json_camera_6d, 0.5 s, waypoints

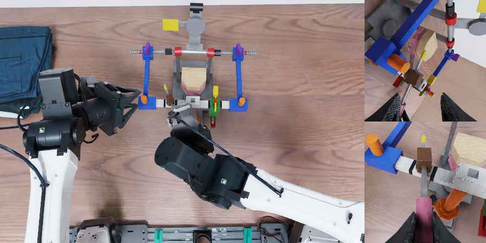R -6 10 725, -25 -54 80, 94 -33 7, 13. L -109 -51 698, 63 -31 71, 24 -80 -56, 35. Camera 891, 0 -33 -94
{"right": {"position": [-0.006, 0.010, 0.725], "rotation": [-0.221, -0.776, -0.591, 0.943, -0.326, 0.074], "gripper": 0.013}, "left": {"position": [-0.109, -0.051, 0.698], "rotation": [-0.737, -0.521, 0.431, 0.235, -0.795, -0.559], "gripper": 0.035}}

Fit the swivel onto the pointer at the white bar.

{"right": {"position": [-0.006, -0.004, 0.729], "rotation": [-0.091, -0.810, -0.579, 0.971, -0.202, 0.130], "gripper": 0.000}, "left": {"position": [-0.109, -0.050, 0.699], "rotation": [-0.739, -0.518, 0.431, 0.233, -0.797, -0.558], "gripper": 0.036}}
